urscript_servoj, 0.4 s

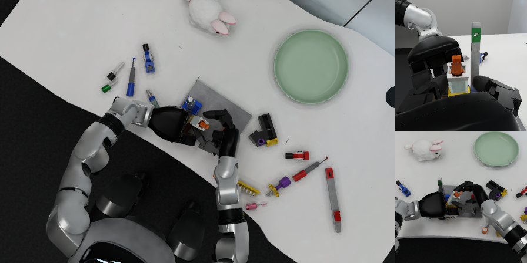R joints -32 -18 39 18 30 22 -18, 349 26 81, 8 98 -20, 100 -9 -3, 34, tips -11 54 135, -12 97 133, -47 33 64. L joints -47 26 -45 61 94 -50 63, 308 55 22, 13 -36 -92, -7 -93 36, 22, tips 5 66 124, 7 95 130, 44 39 55. Camera 242 -26 1392, 6 4 -100, 50 -87 0
servoj([-0.5628, -0.3220, 0.6834, 0.3139, 0.5158, 0.3826, -0.3068]) # right
rq_move(165) # right
set_thumb([-0.011, 0.054, 0.135]) # right
set_index([-0.012, 0.097, 0.133]) # right
set_middle([-0.047, 0.033, 0.064]) # right
servoj([-0.8203, 0.4538, -0.7838, 1.0568, 1.6373, -0.8729, 1.1061]) # left
rq_move(196) # left
set_thumb([0.005, 0.066, 0.124]) # left
set_index([0.007, 0.095, 0.130]) # left
set_middle([0.044, 0.039, 0.055]) # left

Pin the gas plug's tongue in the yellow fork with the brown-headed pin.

servoj([-0.5635, -0.3213, 0.6800, 0.3122, 0.5184, 0.3754, -0.2924]) # right
rq_move(139) # right
set_index([-0.012, 0.096, 0.133]) # right
servoj([-0.8189, 0.4569, -0.7767, 1.0415, 1.6287, -0.8761, 1.0945]) # left
rq_move(179) # left
